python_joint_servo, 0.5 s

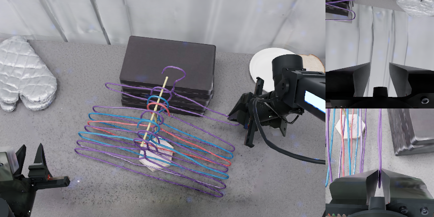R joints -3 112 68 -32 -29 107, 393 -182 153, 22 48 -85, 95 -29 8, 5. L joints -11 15 4 -2 -11 -9, 252 239 276, 97 2 -23, -5 99 -12, 31. Camera -3 1 872, 51 -2 -86, -1 -100 1
right.servo_j([-0.052, 1.949, 1.190, -0.566, -0.512, 1.859])
right.gripper.move(0.005)
left.servo_j([-0.185, 0.257, 0.075, -0.033, -0.198, -0.163])
left.gripper.move(0.031)

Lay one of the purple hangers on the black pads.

right.servo_j([-0.172, 1.864, 1.153, -0.383, -0.581, 1.646])
right.gripper.move(0.000)
left.servo_j([-0.256, 0.691, 0.313, -0.174, -0.310, -0.528])
left.gripper.move(0.016)
